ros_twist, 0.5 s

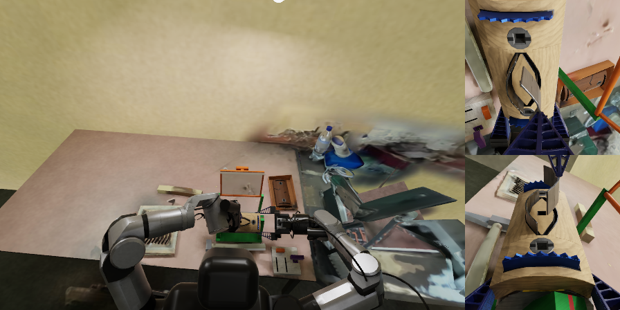R 386 -156 143, 11 96 -24, 91 0 42, 84. L 372 -71 220, 42 -31 -86, 90 1 43, 1. Camera -91 -22 1077, 70 -1 -71, 2 -100 3

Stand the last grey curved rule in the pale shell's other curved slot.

right_twist: {linear: {x: 0.000, y: 0.000, z: 0.000}, angular: {x: 0.00, y: 0.00, z: 0.00}}
right_gripper: {position: 0.060}
left_twist: {linear: {x: 0.011, y: -0.001, z: -0.018}, angular: {x: 0.00, y: 0.00, z: 0.00}}
left_gripper: {position: 0.000}
